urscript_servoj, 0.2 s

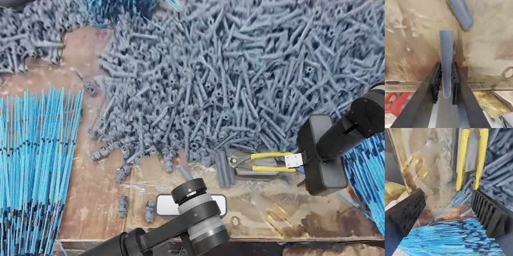R joints -49 77 60 -87 32 116 -59, 527 -240 124, 0 0 -100, 100 1 0, 60. L joints -113 -109 152 -76 -12 103 -65, 441 13 26, 1 -1 -100, -1 -100 1, 13. Camera 348 5 746, 42 1 -91, 0 -100 -1
servoj([-0.8558, 1.3393, 1.0553, -1.5137, 0.5618, 2.0280, -1.0349]) # right
rq_move(63) # right
servoj([-1.9729, -1.9090, 2.6508, -1.3323, -0.2065, 1.7955, -1.1419]) # left
rq_move(212) # left

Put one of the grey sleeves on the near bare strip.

servoj([-1.9657, -1.9043, 2.6489, -1.3212, -0.2068, 1.7769, -1.1353]) # left
rq_move(161) # left
